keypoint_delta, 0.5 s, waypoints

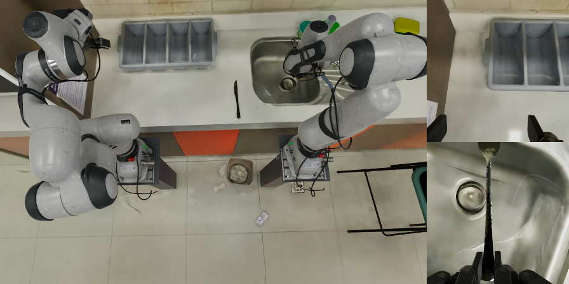R 402 1158 677, 4 100 0, 30 -1 -95, 17. L -475 860 626, -1 89 45, 100 -1 4, 89. Camera 1241, -1 96 26, 100 1 0

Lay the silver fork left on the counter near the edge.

R320496413501499489506499531 L500500500505500500496500500
